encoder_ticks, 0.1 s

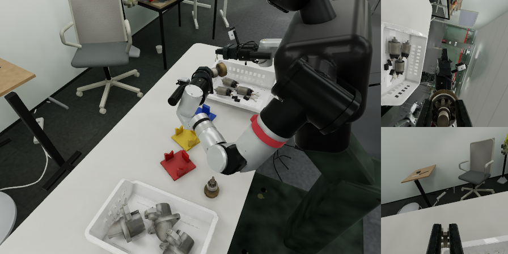R joints 4 -41 -4 -105 38 3 3, 422 -386 271, 98 4 -20, -1 -97 -24, 8. L joints -41 19 -26 -89 97 48 61, 359 -112 315, 12 -98 -14, 24 -10 96, 28. Camera 41 691 913, 31 -61 -73, -89 -45 0
2098,1579,2003,850,2485,2086,2084,8,1585,2270,1750,1040,3157,2590,2742,28

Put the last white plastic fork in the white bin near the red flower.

2108,1617,2024,935,2357,2221,1970,0,1585,2270,1750,1040,3157,2590,2742,0
